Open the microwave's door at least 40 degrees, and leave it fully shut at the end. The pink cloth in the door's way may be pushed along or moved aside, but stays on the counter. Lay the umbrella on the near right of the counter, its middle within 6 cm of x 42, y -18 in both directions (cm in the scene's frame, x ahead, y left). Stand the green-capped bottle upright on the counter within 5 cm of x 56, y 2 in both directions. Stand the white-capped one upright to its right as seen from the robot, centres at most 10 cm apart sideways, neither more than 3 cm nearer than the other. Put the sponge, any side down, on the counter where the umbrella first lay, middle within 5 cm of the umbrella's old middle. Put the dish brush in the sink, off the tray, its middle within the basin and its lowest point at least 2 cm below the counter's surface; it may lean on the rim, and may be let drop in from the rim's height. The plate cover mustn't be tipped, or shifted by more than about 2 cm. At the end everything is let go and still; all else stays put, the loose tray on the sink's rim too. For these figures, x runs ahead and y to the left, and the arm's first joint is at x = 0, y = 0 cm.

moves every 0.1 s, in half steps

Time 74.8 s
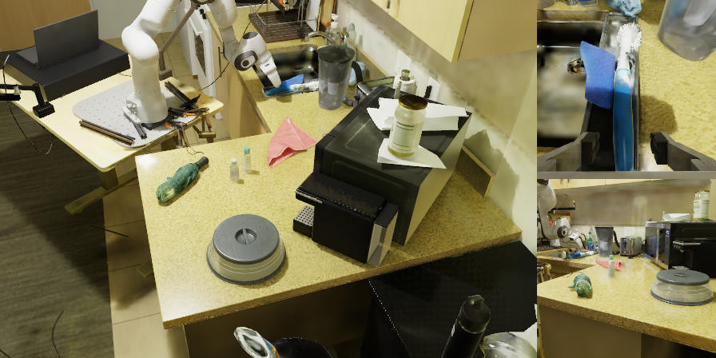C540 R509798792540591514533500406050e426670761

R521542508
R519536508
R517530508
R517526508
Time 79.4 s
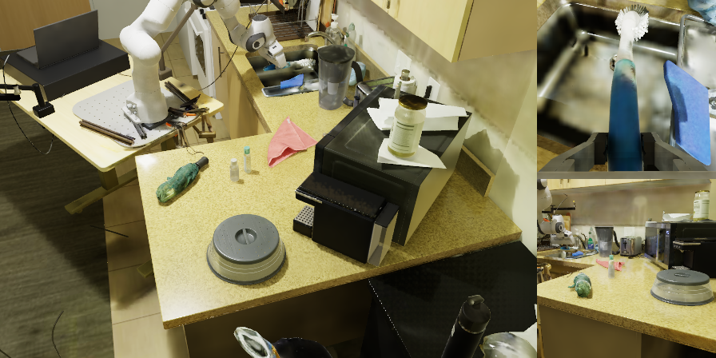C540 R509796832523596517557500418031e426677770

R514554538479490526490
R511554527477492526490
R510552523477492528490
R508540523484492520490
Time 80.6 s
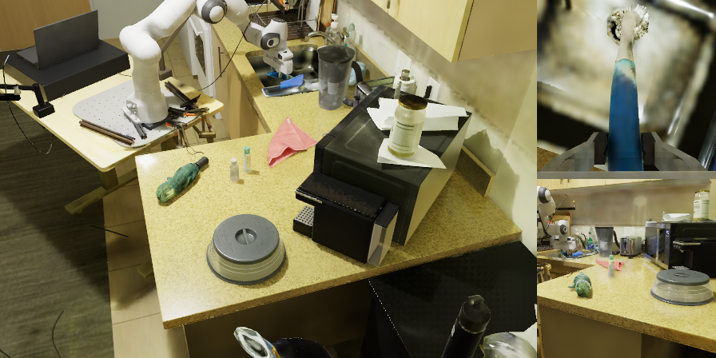C540 R511809835497600497561500421030e432695776

R496510520495494508490
R494506517498494504490
R492502515498496504490
R491500513498496504490
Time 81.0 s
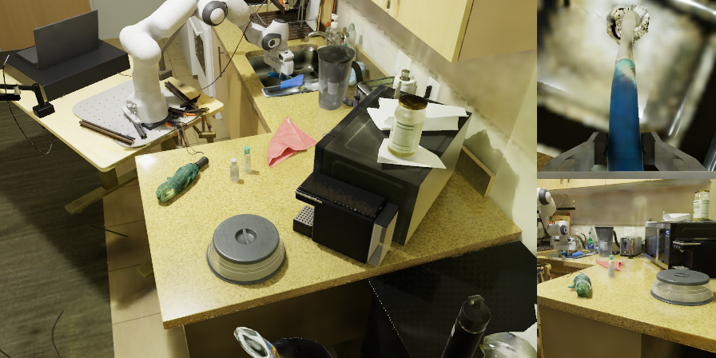C540 R512810836496600497561500421030e433697776

R491500513498496504490
R491500513498496504540
R491500513498496504540
R491500513498496504540
R489502511498496504521
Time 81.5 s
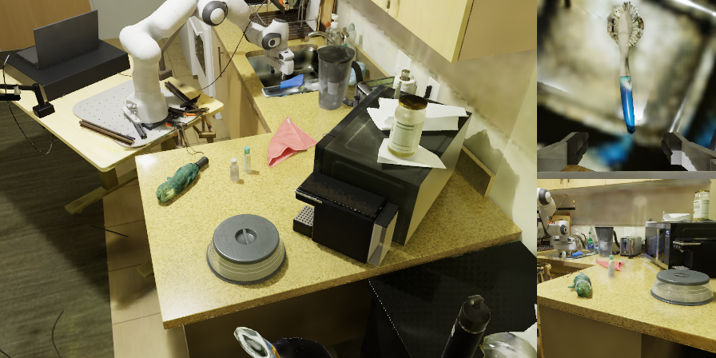C540 R512810836496600497562500421073e433697776

R489502511498496504500
R493504507
R496504504
hold
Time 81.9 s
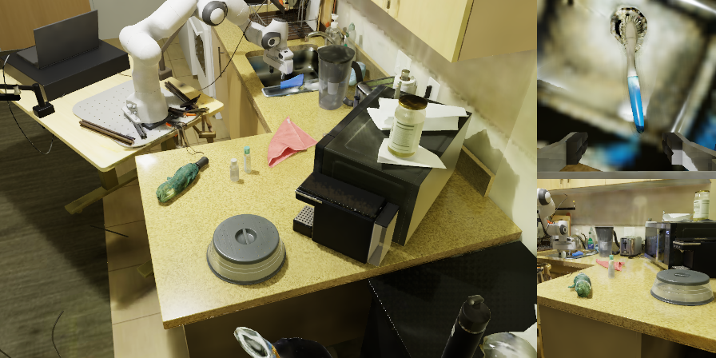C540 R511810837496600496562500422074e432698777

hold
hold
hold
hold
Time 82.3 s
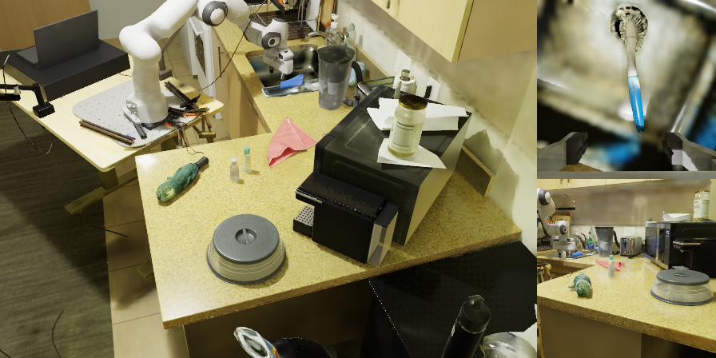C540 R511810837495600496563500422074e432698777

hold
hold
R492480497509506487500
R483460494519510474500
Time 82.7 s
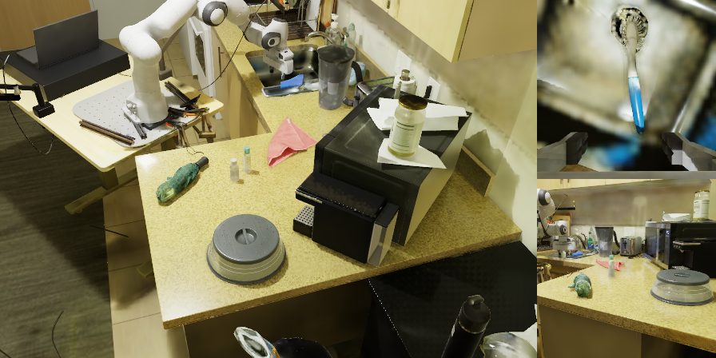C540 R512810838498600497563499422074e432697777

R473440487528516465500
R457422473530522461500
R457416445528526465500
R464418420525526468500
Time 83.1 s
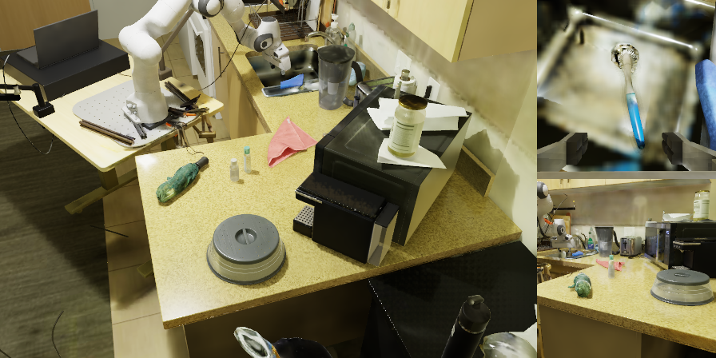C540 R513803838518598511558498419074e429687775

R478432399520526478500
R489444390518524484500
R497454389515524488500
R501460396515522490500
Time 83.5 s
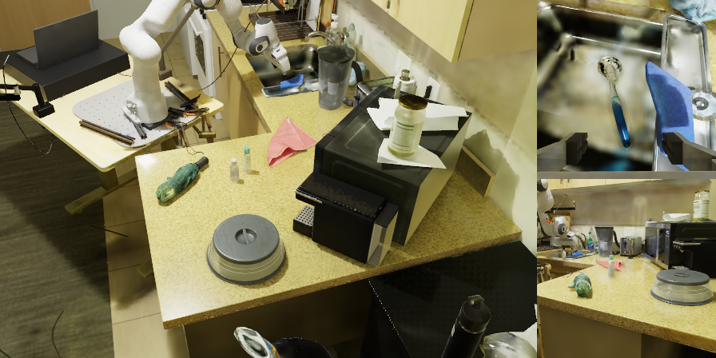C540 R516797824529595515550499413074e427679770

R492468423513518493500
R488472436511514493500
R487472448511512495500
R487474454511510495500
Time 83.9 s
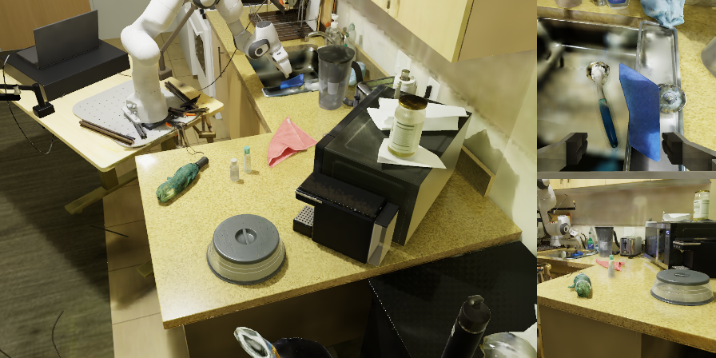C540 R519795814533593516545500410074e428676766

R486474458511510495500
R483478466510508497500
R481478472508506497500
R478480478508506497500
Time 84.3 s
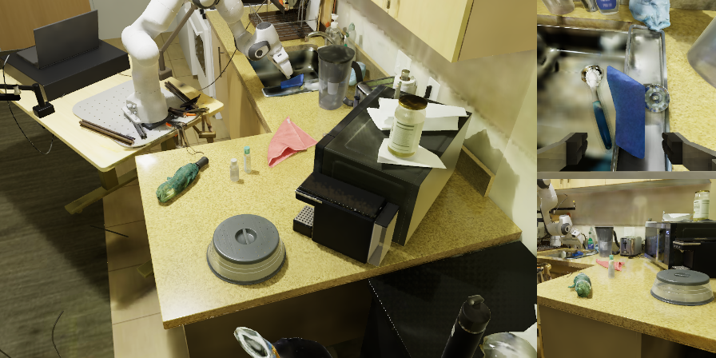C540 R521793810535592516542500409074e428675763

R480480478508504497500
R480480478508504497500
R480480476508504497500
R480480476508504497500
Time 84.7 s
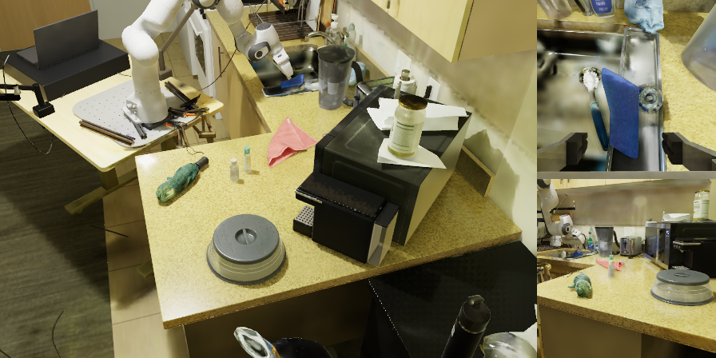C540 R522793807537591517540501408074e429675762

R478480482508504499500
R475482489506502499500
R475482493506502499500
R474484495
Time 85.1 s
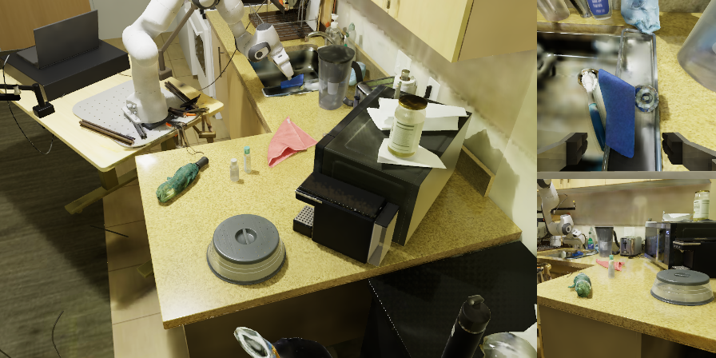C540 R522792806537591517539501408074e429674761

R474484495
R474484495
R474484495
R474484495
R475488493
R477494492
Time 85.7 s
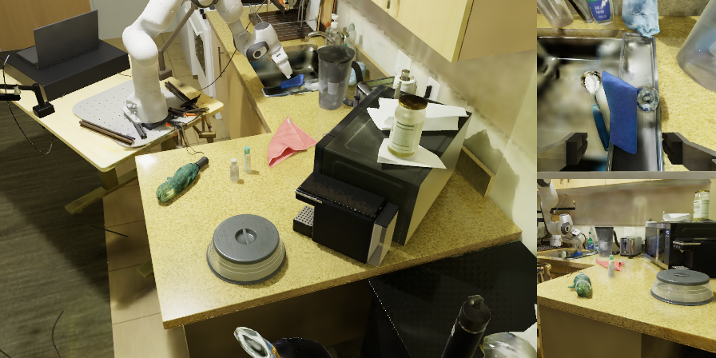C540 R520790806538590519538503408074e428672761

R483500492
R490504495
R496506498
R500506500
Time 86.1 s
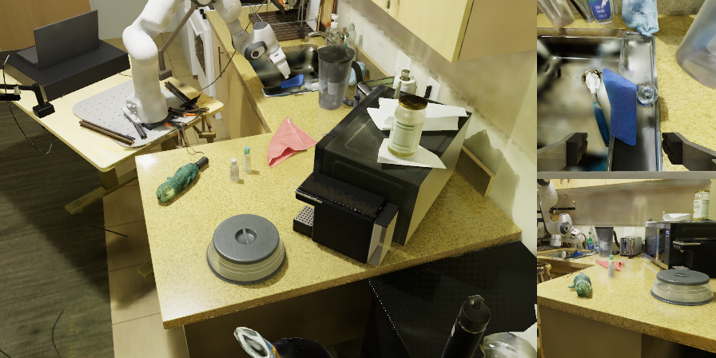C540 R518790806538591519538504408074e427671760

R502506500
R504504500
R504504500
R504504500
R504504502
R504504502
R504504502
R504504502
R504504502
R504504502
R504504502
R519526512500502500500
R534546520500504500500
R536548520
R536556520
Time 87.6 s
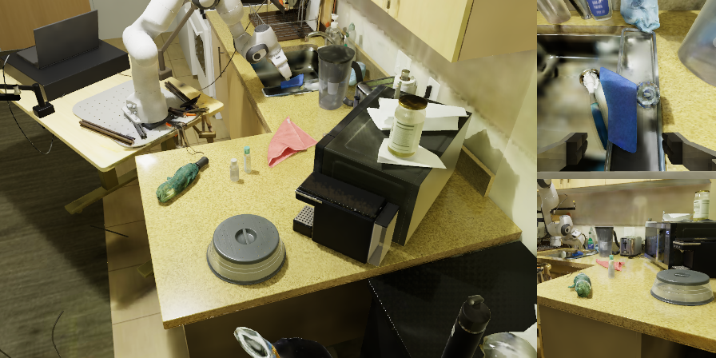C540 R521794806538591519538504408074e429675761

R530556519
R528552517
R524546517500504498500
R523534514
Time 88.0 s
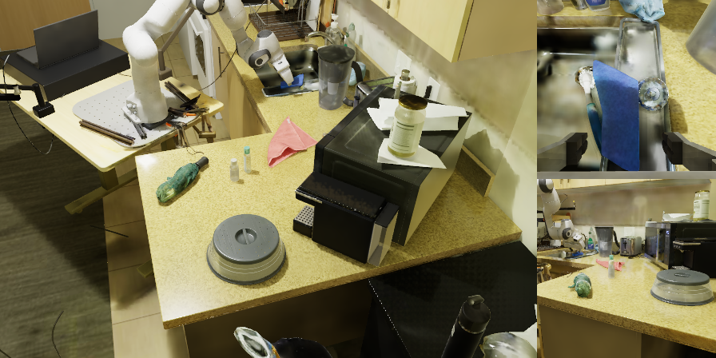C540 R523801807537591519537504407074e433681762

R519528514
R517524514
R515522514
R515522512
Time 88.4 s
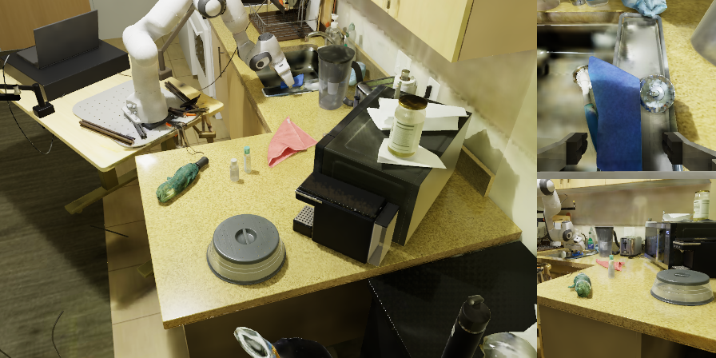C540 R524805808537591519537504407074e434684763

R515522512
R515520512
R513516509
R511510509
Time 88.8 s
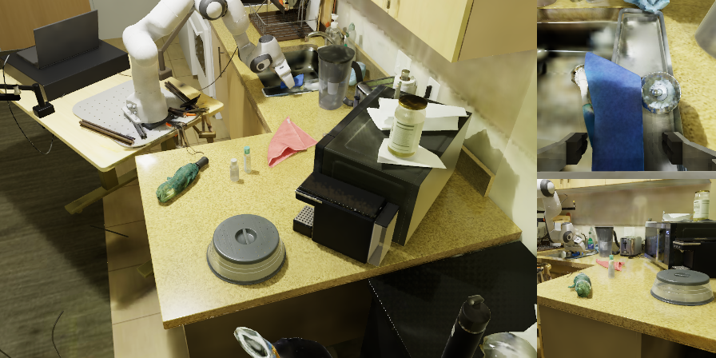C540 R524807808537591519537504407074e435686763

R509506509
R509502509
R509502509
R507502507
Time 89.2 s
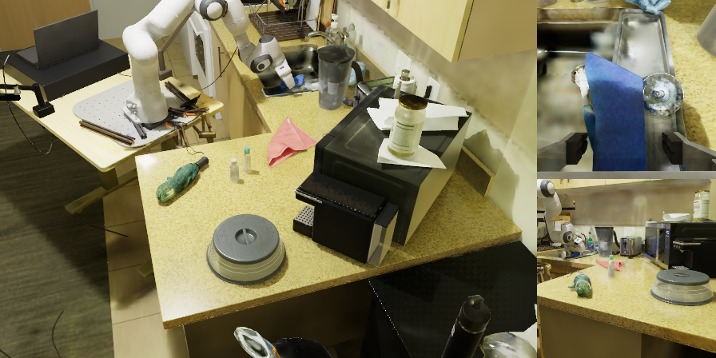C540 R525807809537591519537504407074e435687764

R508502505
R506502503
R506502503
R506502503
R506502503
R506502503
R504502502498504498495
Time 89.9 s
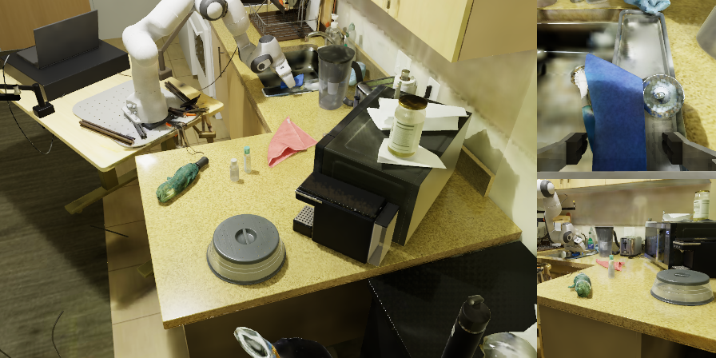C540 R525807809538591519537504407072e435687764

R502502502498502500495
R502502502500502500495
R502500500500502500495
R502500498500502500495
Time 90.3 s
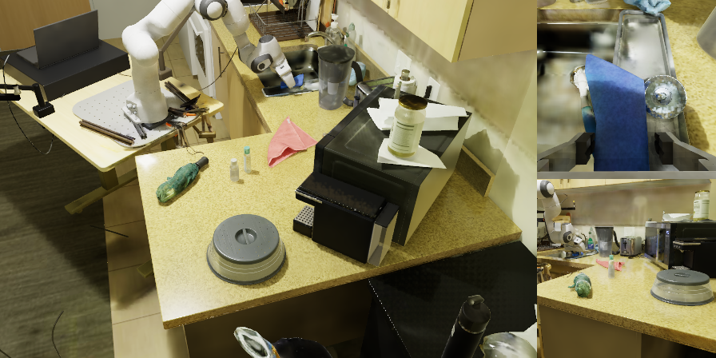C540 R526807809538591518537503407058e435687765

R500500498500502500495
R500500498500502500495
R500500500500502500495
R500500500500502500495
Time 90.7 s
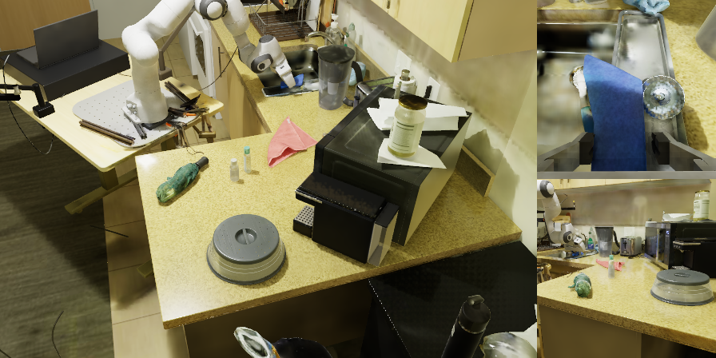C540 R526807809539590518536503407049e435688766

R498500500500502500495
R498502500500500502495
R498502500502500502495
R498502498502500502495
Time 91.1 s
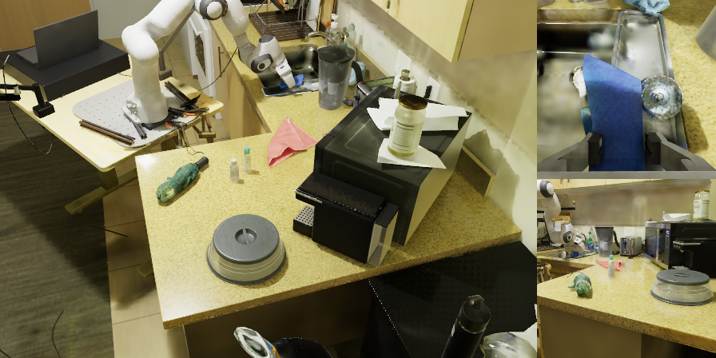C540 R526807809539590518536503407039e435688766

R500500498502500502495
R500500498502500502495
R496466496502502502495
R493432493502502502495
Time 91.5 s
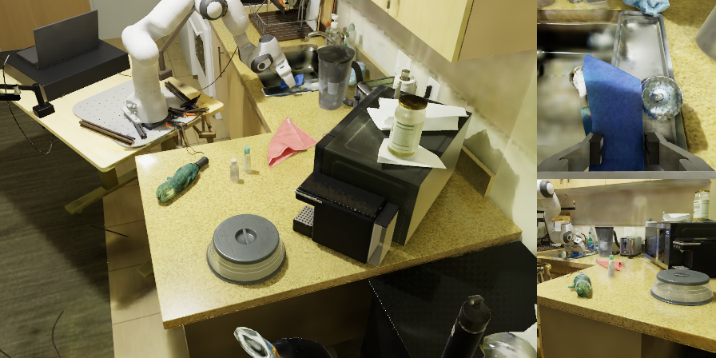C540 R526807809539590518536503407037e434686765

R487398469502504502495
R478376443500508502495
R464372406499512506508
R452378378497516508500
